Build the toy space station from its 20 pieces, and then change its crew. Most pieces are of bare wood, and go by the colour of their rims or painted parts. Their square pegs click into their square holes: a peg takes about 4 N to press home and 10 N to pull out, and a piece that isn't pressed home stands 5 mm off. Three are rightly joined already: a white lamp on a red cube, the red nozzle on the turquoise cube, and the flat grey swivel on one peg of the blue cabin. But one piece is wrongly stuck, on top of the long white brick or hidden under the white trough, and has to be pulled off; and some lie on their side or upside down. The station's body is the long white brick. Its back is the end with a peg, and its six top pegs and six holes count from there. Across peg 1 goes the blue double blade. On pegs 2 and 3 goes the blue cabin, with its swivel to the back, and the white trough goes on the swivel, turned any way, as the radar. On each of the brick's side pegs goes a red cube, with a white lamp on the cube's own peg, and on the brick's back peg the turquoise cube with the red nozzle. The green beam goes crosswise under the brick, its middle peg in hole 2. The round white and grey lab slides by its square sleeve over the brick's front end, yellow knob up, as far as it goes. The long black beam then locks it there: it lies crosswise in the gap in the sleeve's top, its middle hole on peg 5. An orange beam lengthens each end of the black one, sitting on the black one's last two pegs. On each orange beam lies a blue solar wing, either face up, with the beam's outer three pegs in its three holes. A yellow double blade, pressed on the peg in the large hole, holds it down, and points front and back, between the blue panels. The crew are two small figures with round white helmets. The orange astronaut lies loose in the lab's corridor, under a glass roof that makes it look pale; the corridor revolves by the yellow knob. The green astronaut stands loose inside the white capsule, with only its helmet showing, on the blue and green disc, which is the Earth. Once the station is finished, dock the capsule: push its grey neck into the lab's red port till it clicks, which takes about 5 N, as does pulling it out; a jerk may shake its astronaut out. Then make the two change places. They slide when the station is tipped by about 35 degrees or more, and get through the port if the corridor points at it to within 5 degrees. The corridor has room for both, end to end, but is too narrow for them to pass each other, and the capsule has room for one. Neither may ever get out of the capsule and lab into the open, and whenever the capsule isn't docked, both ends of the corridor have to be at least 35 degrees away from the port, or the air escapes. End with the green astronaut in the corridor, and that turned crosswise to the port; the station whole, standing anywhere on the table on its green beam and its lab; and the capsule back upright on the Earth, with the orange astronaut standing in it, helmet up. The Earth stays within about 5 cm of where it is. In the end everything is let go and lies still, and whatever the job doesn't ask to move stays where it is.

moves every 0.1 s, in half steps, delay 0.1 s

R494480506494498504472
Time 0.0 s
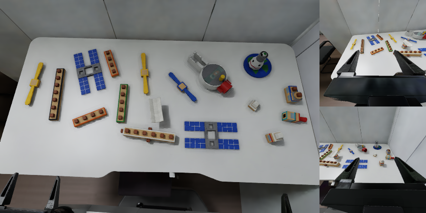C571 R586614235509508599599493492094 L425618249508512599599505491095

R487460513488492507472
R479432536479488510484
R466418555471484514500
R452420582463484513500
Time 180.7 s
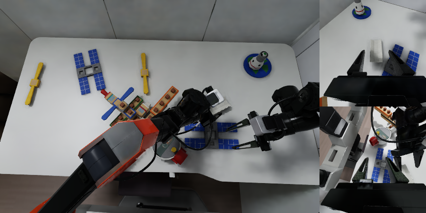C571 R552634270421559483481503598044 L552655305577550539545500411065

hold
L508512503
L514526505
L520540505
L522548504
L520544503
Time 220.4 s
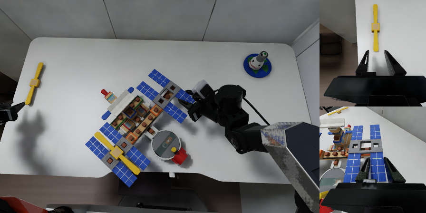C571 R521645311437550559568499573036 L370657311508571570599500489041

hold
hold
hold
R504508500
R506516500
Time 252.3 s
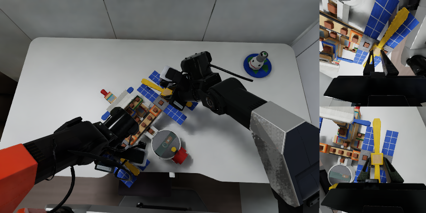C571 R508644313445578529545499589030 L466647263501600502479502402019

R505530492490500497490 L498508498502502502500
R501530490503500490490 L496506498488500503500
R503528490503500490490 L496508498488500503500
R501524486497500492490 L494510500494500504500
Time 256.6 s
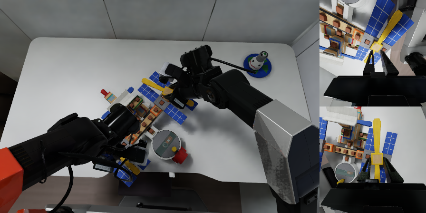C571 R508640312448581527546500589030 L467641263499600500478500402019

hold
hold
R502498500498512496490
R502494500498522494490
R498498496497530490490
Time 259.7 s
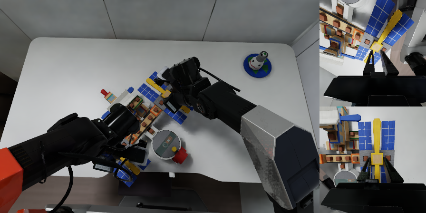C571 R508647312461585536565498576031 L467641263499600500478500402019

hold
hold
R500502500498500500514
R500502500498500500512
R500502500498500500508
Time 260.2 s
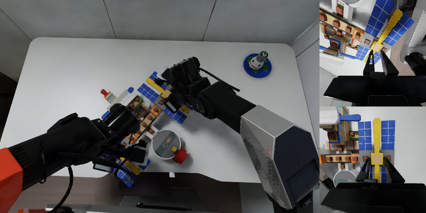C571 R508648312461585536565498576041 L467641263499600500478500402019

hold
hold
hold
R500490500502500500500 L498502500500514498500
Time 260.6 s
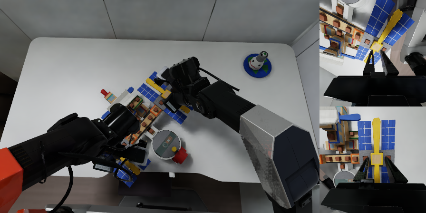C571 R508648312462585536565498576041 L467641263499600500478500402019

R500482502 L498504502500528500500
R500484500 L498504502500518500500
R498480504 L500504502500514500500
R498478502 L498504502500520498500
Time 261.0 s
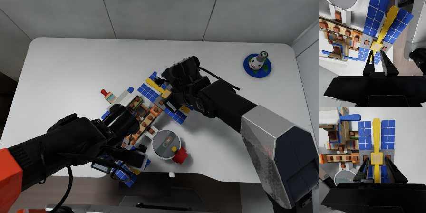C571 R509647311462586535565498576041 L466641263499600500463500407019

R498476502 L498504502500520498500
R498480502 L498504502500510500500
R500482504504486506500
R500484506505472510500
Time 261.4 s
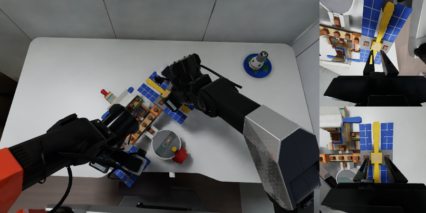C571 R508644311460585534562498578041 L466641263499600500455500411019

R505484508505468512500
R505484508505470512500
R502490506502482506478
R502496504500496502478
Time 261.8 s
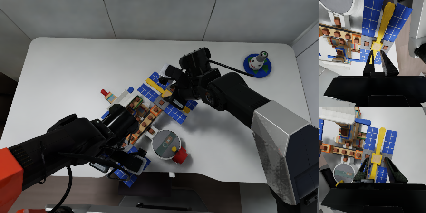C571 R509642312448581527546499589032 L466641263500600500455500411019

R500496502500500502488
R498496500
R498496502
R500496502
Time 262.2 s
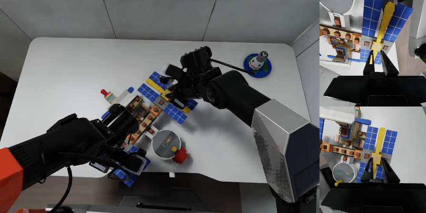C571 R508642312448581527546500589020 L466641263500600500455500411019

hold
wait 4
R498510496 L500512500
R494520494500498498500 L500524498
R495518492 L498520496
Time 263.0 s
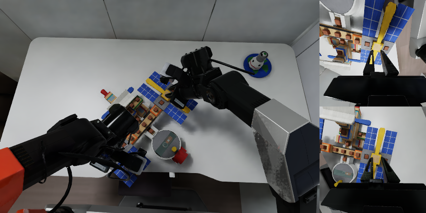C571 R509643312448581527546500589020 L466643264501600501455501411019

R498516496504498498500 L498514496494500502500
R498518496506498496500 L500514500492500505500
R500520494506500496500 L500516500492500505500
R498518494506500496500 L498516498492500505500
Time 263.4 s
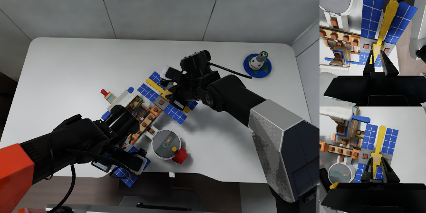C571 R508645313448580530545496589020 L466646264499600498455498411019

R499522492 L496516496494500504500
R499520492 L498510496
R503522492492500499500 L498512494502500500500
R505524492486500501500 L497514492510500495500
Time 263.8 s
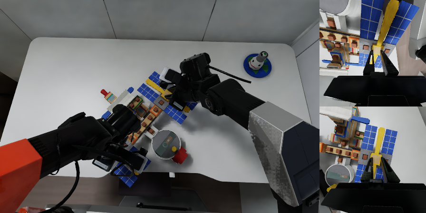C571 R508645313448579532546494589020 L466647263499600497455497411019

R507526491480500503500 L497512492514502493500
R505530492478500504500 L498508494514502493500
R503530490490500497500 L498508494500500500500
R501530490501500490500 L498506496488498507500
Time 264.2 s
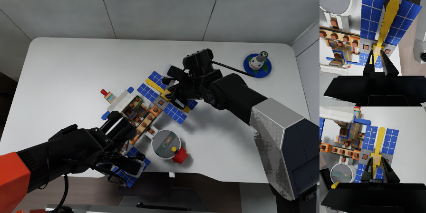C571 R508645313444579526545502589020 L466647263504600505454507411019

R501526488501500490500 L498508498488498507500
R501520488498498494500 L496510496492500505500
R501518488 L496510496
R501520488 L496508496
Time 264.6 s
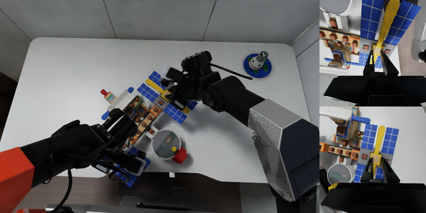C571 R508646313446579529545499589020 L466647263502600502455502411019

R501520488496500496500 L496508496
R501520488496500496500 L498508496
R501518490494500496500 L498508496
R501518490494500496500 L498508496
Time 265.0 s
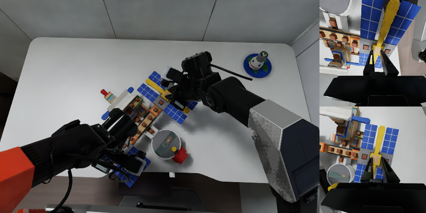C571 R508646313446579529545498589020 L466647263502600502455502411019

R501516490494500496500 L496508496
R501516490 L496508496
R501516492 L496508496
R501516492 L496508496
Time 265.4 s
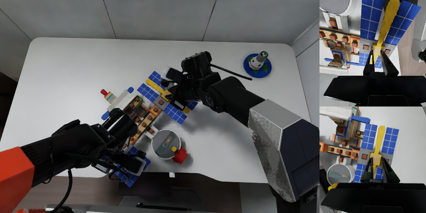C571 R508646313447579529545498589020 L466647263502600502455502411019

R501514492 L496508496
R501514492 L496508496
R501514492 L498508496
R501516492 L498508494
R501514492 L496508494
R499514492 L496508496
R499514492 L496508496
R498502494 L500498498
R496488498 L504486500
R494464498498498500500 L506468500
R494440502 L504450500
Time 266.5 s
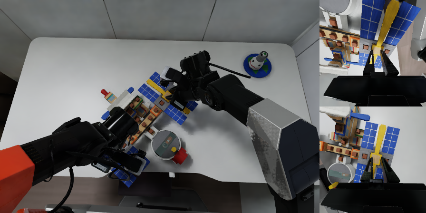C571 R509646312450583526546500589020 L465645263499600499455499411019

R492444507506500506500 L506460502
R489452515511500507500 L506480502
R493462519511500507500 L504492500
R493464519511500507500 L502494498
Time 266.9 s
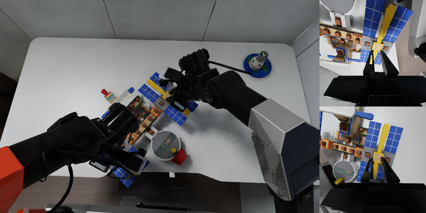C571 R509644310450584523545502589020 L466641264499600499454499411019

R495464518511500507500 L502496498
R495466518511500507500 L502496498
R497472514508502505500 L502496498
R499480508506502504500
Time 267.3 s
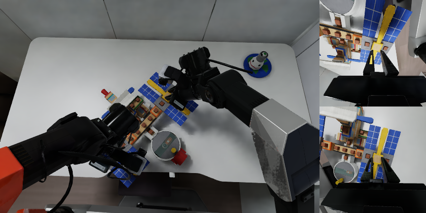C571 R508641311449582525545501589020 L466641263499600499455499411019

R500490504
hold
hold
hold
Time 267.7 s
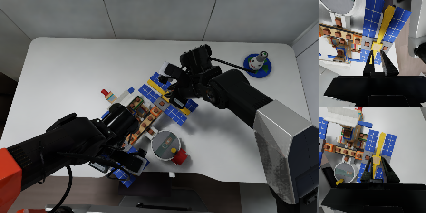C571 R508640312448581527545499589020 L466641263500600499455499411019

L502484502502490500500
L504470502500482500500
R510488505502502502500 L511458509500462500500
R519476509504506502500 L513452513502444500500
R537472515508512503540 L521450519502432500540
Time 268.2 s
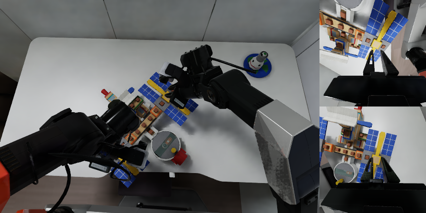C571 R509639312448581528546499589020 L467633264500600499481499402019

R547478519511514507540 L526448522502426500540
R564492521513518507538 L536460529502424500528
R576502525513522507519 L542470533500424502508
R594512527515528511507 L547488535498424502500
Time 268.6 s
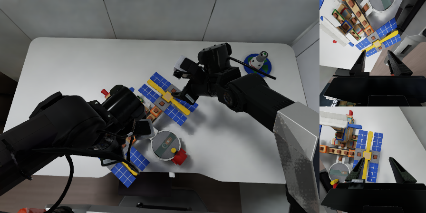C571 R520636317448575541557494582071 L473623268501600501538500408060

R611518534519532513500 L551502538498424502500
R621526535519536513500 L549522537498424504500
R621528535519536513500 L546536533498424504500
R625532537521536513500 L540548529496424504500
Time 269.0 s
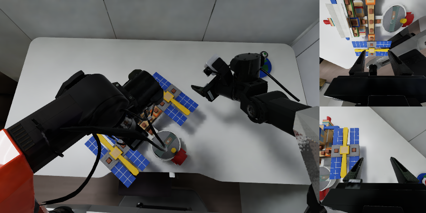C571 R541639325454562564575490565072 L482623275501600501583499444060

R631534541523538514500 L538552527498424504500
R633546540521540515500 L534556524498424502500
R633550538521540515500 L532558520500426502500
R631548539521538515500 L523562516498426502500
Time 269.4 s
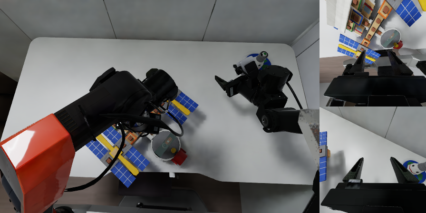C571 R566644334467543584591490541072 L489632279501600501600499499060

R631548541521538515500 L519564511498428502500
R625546539521538513500 L513566507498430504500
R619544537521536513500 L510564505498432502500
R599534533519530511500 L508554501498444502500
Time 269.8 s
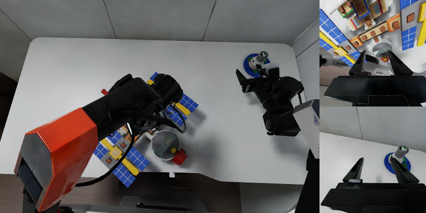C571 R590652342486527595599496515072 L493643281501600501586499551060

R584528530517526509500 L502546500498456502500
R558518522510518505500 L502536500500466502500
R541510517508512503500 L500532500500472502500
R523502510506506502500 L500520500500484502500
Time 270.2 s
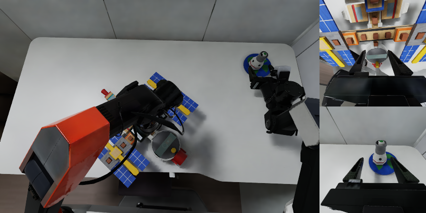C571 R603656346498519598600500502072 L493649281501600500569499573060

R510498505 L500512500
L500506502
L500506502
L500506502
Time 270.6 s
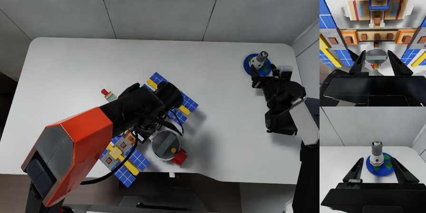C571 R604656346499518598600500501072 L493650281500600500567500574060

L500506502
hold
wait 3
R499510510 L498514500
R497520520 L498528502
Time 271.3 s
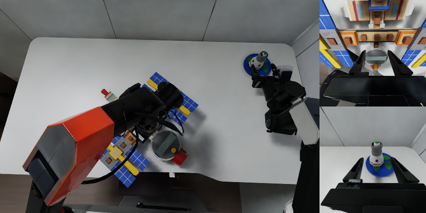C571 R604656348500517599600500500072 L494652282501600501567499574060

R496530528 L494542500
R496536528 L494548500
R492532527 L492544499
R492528525 L494536498
